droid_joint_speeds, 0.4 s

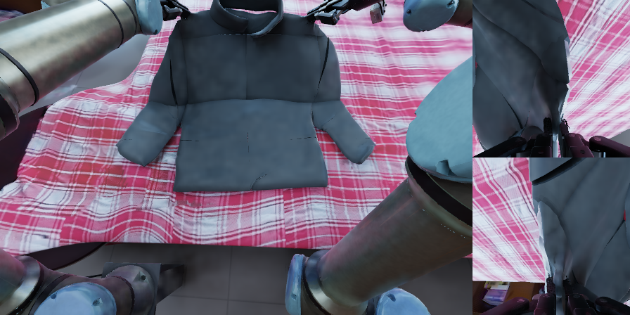R joints 72 -65 82 -117 -44 -87, 751 -206 289, 34 65 -68, -93 33 -15, 9. L joints 81 -64 84 -145 -125 53, 744 165 298, 37 -63 -68, 92 37 16, 9. Camera 127 10 695, 39 0 -92, 2 -100 1

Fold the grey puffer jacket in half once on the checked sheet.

[-0.22, -0.52, 0.57, 0.47, 0.21, -0.97, 1.00, 0.01, -0.50, 0.70, -0.22, -0.24, 0.43, 1.00]
